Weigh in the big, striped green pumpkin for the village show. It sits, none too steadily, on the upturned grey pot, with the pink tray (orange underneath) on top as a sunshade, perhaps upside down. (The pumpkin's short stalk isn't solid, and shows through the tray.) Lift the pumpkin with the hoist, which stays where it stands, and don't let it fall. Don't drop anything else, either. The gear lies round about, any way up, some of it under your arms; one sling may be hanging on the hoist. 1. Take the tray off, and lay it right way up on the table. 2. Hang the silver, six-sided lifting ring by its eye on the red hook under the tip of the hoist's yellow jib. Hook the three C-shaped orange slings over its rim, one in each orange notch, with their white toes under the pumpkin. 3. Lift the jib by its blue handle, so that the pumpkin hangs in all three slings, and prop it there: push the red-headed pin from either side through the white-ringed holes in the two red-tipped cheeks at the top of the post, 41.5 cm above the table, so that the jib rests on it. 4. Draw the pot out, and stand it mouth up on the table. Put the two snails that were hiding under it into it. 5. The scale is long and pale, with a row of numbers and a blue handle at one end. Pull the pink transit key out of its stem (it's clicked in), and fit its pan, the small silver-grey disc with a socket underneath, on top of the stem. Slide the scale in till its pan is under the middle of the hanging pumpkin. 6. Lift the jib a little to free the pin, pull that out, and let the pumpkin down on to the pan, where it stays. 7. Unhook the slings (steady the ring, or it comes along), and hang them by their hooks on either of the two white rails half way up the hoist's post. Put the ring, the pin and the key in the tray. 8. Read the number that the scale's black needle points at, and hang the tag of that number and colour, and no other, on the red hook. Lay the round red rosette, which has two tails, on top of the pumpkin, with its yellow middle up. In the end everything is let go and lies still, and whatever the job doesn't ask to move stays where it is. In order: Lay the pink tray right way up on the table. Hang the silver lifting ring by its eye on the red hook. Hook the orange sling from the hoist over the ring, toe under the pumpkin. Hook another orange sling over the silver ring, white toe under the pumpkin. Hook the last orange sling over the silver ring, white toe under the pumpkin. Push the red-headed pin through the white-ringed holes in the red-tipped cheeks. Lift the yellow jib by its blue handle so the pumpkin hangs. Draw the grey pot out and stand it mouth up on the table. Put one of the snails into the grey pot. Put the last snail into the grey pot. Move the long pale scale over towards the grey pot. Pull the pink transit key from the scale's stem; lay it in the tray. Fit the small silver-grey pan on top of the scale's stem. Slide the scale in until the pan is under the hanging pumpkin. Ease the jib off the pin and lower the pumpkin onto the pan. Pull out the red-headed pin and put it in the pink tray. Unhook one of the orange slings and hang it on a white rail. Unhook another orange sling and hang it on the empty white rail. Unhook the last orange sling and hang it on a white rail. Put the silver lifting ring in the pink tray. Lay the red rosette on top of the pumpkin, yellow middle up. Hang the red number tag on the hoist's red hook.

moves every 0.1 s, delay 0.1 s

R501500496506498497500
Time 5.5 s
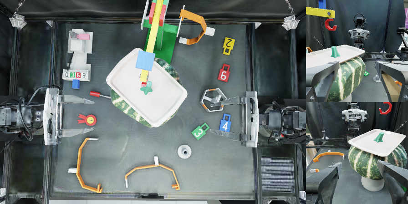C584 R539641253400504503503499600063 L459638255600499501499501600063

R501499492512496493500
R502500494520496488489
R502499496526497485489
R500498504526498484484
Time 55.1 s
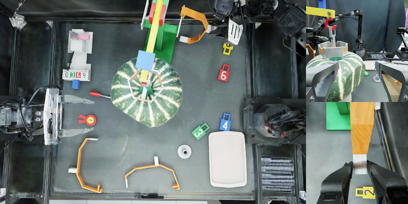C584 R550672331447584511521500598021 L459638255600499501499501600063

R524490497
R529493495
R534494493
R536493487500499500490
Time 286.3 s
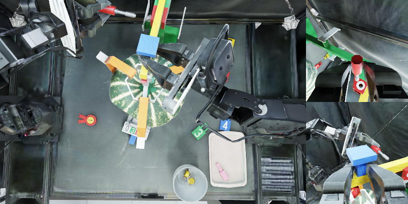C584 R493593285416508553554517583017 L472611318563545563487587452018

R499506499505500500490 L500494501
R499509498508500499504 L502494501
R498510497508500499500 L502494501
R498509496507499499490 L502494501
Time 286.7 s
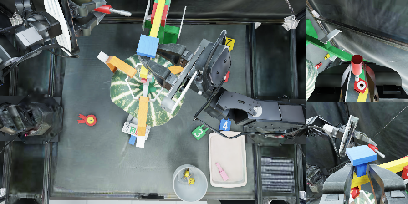C584 R493595286416505555555512583017 L471611318563545563488586451018

R498508494506499498490 L502493502
R498507494505499498504 L502493502
R498508493505499499500 L502493502
R498507493505499499490 L502493502
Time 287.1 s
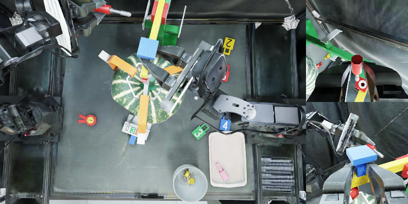C584 R493598286417503555555506583017 L471611318563545563487586451018

R498506494505499499490 L502493502
R499505495504499499504 L503493502
R499506494504499499500 L502493502
R498504494503499499490 L502493502
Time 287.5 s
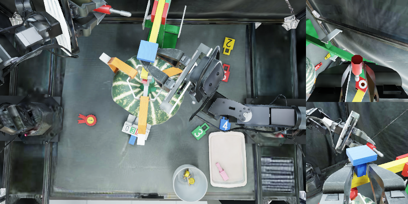C584 R493600286417501555555502583017 L471611318563545563487586451018

R498502494 L502493502
R498501494501499499504 L502493502
R498502494 L502493502
R498501494501499500490 L502493502
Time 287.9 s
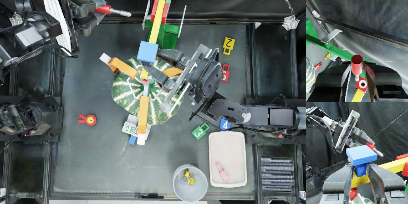C584 R493600286417501555555501583017 L471611318563545563487586451018

R498501494 L502493502
R498502494501499499504 L502493502
R499504494502499499500 L502494502
R499505493502499499490 L502497502
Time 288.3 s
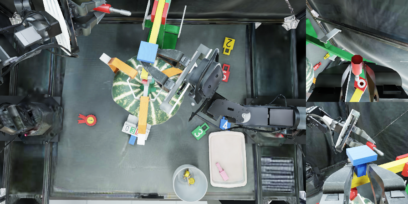C584 R493600286417500555555500583017 L471610318563545563488586451018

R499505494502500499490 L502498501
R499504493502499499504 L502498501
R499503495 L502499502
R499502495501500500490 L502498501
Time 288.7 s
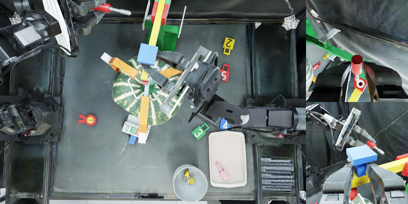C584 R493601285416500555555498584017 L471610319563544564488587451018

R499502495 L502499502
R499501496500500500504 L502499501
R498501496 L502499501
R499501497500499499490 L502499501
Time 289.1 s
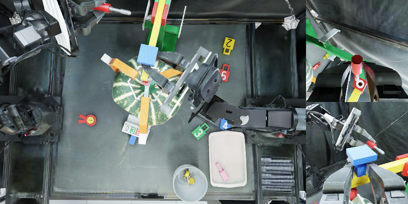C584 R493601285417499555555498583017 L471610319563544564488587451018

R499501497 L502499502
R499501497500500500504 L502499502
R499501497 L502499502
R499502497500500500490 L502499501
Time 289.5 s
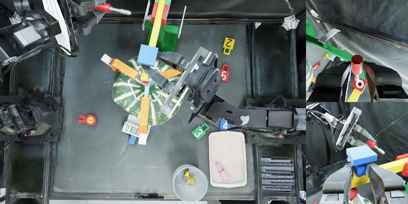C584 R493601285416500555555498584017 L471610319563544564488587451018

R498501497 L502498501
R498502496500499500504 L501498501
R498501497 L501499501
R498502497500500500490
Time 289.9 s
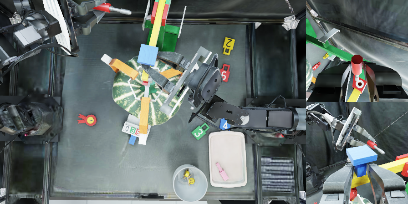C584 R493601285417500555555498583017 L471610319563544564488587451018

R499501497
R498503497500500499504
R498502497
R499502497500500499490
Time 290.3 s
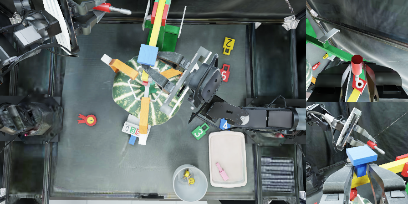C584 R493601285417499555555498583017 L471610319563544564489587451018

R499502496
R499501496500499500504
R498502496
R498501496500499500490
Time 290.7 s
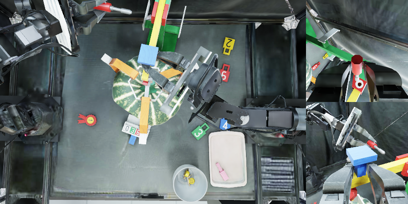C584 R493601285417500555555497583017 L471610319563544564489587451018

R498502497
R498502497500500500504
R498502497
R499507498501500499490 L498501483503504502490
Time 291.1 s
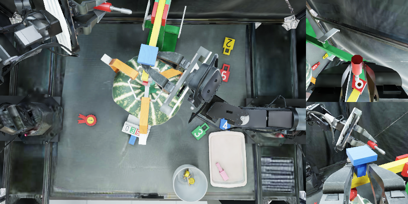C584 R493601285417499555555498583017 L471610319563544564489587451018

R499512499503500498490 L495502465506508503490
R500513500504500498504 L491506443510513507490
R500515501505500498500 L487512432513516511490
R500515502505500498490 L487520427516518518490
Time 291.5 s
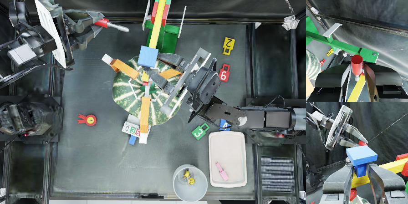C584 R493603285416498555555494584017 L470609306568542561480590461018

R500516502504500498490 L489526425519519522490
R500512503502501498504 L500527425521521523490
R499509502 L510526426522523522490
R500506502499501500529 L519521429523523518490
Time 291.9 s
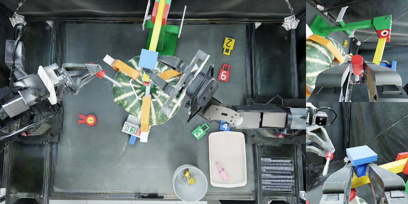C584 R494606285416496554554489584017 L468615279573545552454588490017

R500506502499501500529 L525517430523524514490
R499508501499501499519 L529516429524524510490
R496510495 L530514429524525507490
R507507485498498499500 L531514429525526505490
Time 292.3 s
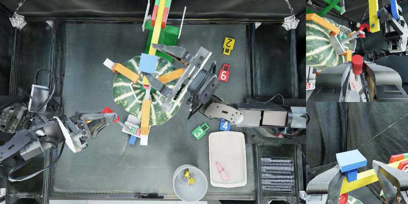C584 R494605287417495555556488582046 L477621253580543541444578528017

R517504476498497500500 L532515430526526503490
R524504470498497500500 L532518432527526501490
R525505468498497499500 L531520435527526500490
R516514460496493499500 L528522445525523499490
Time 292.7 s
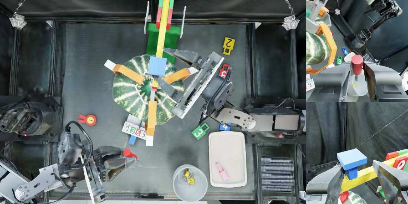C584 R502604283417495556556488582046 L489627228590536526456561566017

R506524452493488498500 L524522454523520499490
R500536437489483496500 L513513474515512499490
R499544426486480495500 L505505490508505500490
R499549417485480493493 L500500498503501500490
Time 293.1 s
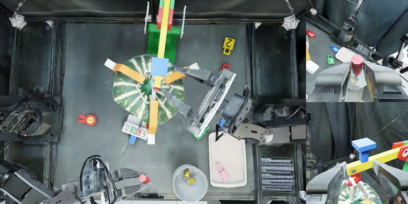C584 R507607274414497550550493586046 L496634214594532514472546585017

R499551413485481492493
R498547411485485492492 L499498500
R497543409486488491500 L498499500
R499544409485490489500 L498498500
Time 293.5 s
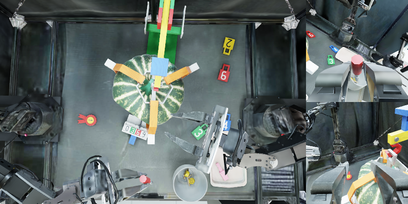C584 R507620246405509532532510594037 L496634214594532513473544586017

R501541408484490489500 L499498501
R502540414483490489500 L499498500
R502540419483491488500
R493534443488493490500 L498499500
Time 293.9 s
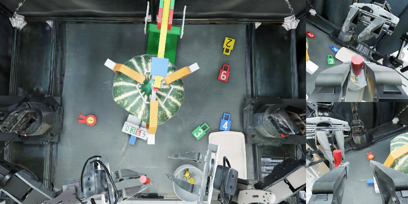C584 R507630221405523520526525593036 L496634213594532513473544586017

R484528464493495493500 L498499500
R487521478497497496500 L499498501
R495515483499497497500 L499499501
R501512482500496498500 L499498501
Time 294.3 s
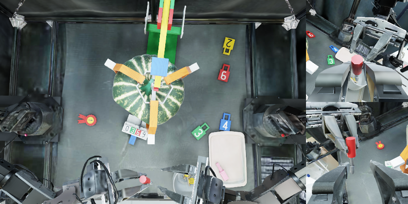C584 R503636213406530516526532591036 L496634213594532513473544586017

R502510482500496498500 L499499501
R502511483500496498500 L499499501
R502512483500496497500 L499498501
R502511483500497498500 L499499501
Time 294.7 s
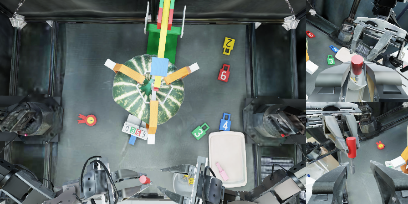C584 R503636213406530516526532591036 L496634213594532513473544586017

R502511484500497498500 L499499501
R502511483500497498500 L499498501
R502511483500496497500 L499498501
R502510483500496498500
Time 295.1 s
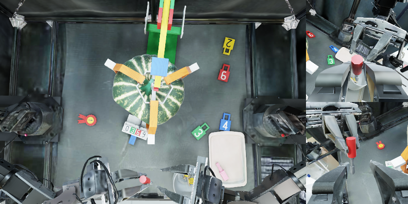C584 R503636213406530516526532591036 L496634213594532513473544586017

R502511483500496498500 L499499501
R502511484500497498500 L499499501
R503510484500497498500 L499498501
R503511483500497498500
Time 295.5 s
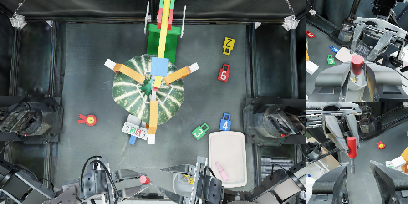C584 R502636213406530516526532591036 L496634213594532513473544586017

R503511483500496497500 L499498501
R502510483500496498500
R502511483500496498500 L499499501
R502510483500496498500
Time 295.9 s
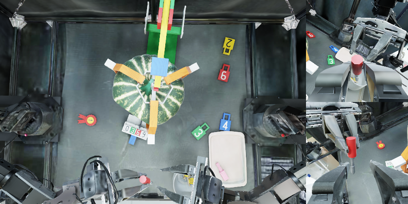C584 R502636213406530516526533591036 L496634213594532513473544586017

R502511483500497497500 L499499501
R502511484501497498500 L499499501
R503511484501497498500
R503511483501496498500
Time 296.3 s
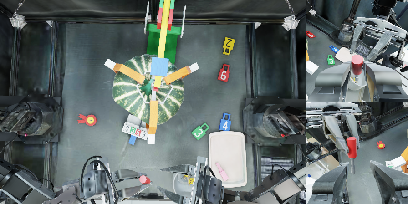C584 R502636213406530516526533591036 L496634213594532513473544586017

R503512483500496497500 L499498501
R503512483500496497500
R503512483500497497500
R502512483501497498500
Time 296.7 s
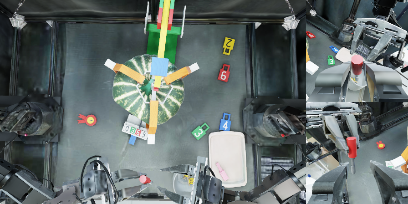C584 R502636213406530516526533591036 L496634214594531514473544586017

R503511483501496498500
R503510482500496498500
R503511482500496498500
R503511483500496498500
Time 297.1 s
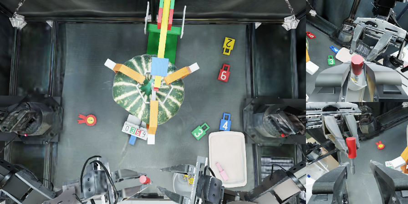C584 R502636213406529516526533591036 L496634214594531514473543586017

R503511483500496498500
R503512483501496497500 L504492506500501500490
R503512483501496497500 L509485511500502500490
R503511483500496497500 L513481514499502501490
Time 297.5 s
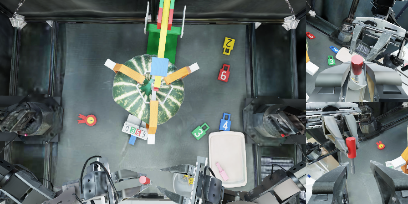C584 R502636213406529516526533591036 L496633213594532512474542587017

R503512483500496497500 L515481516
R503510484500497498500 L515487511497500501490
R502511483500497498500 L513493505
R502511483500496498500 L512497503
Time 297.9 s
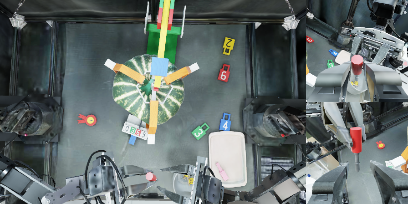C584 R502636213406530516526533591036 L501628217594533510476542588017

R503511483500496498500 L512500501
R503510483500496498500 L512500502
R503511484501497498500 L511499502
R503511484500497498500 L509500502
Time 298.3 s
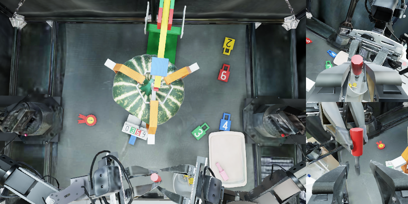C584 R502636213406530516526533591036 L503626217594533510476542587017

R503511483500496498500 L506502502
R503512483500496497500 L503504501499500501490
R503512483500496497500 L502503501
R503511484500497498500 L502504502
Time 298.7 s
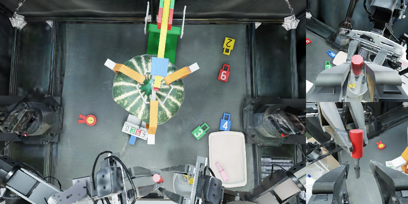C584 R502636213406530516526533591036 L504626216594533510476542587017

R503510484500496498500 L503503503
R503511483501496498500 L502502502
R503511484501496497500 L503503502
R503512484501496497500 L502502502
R503511484500497498500 L502502502
R503511484500497498500 L503503502
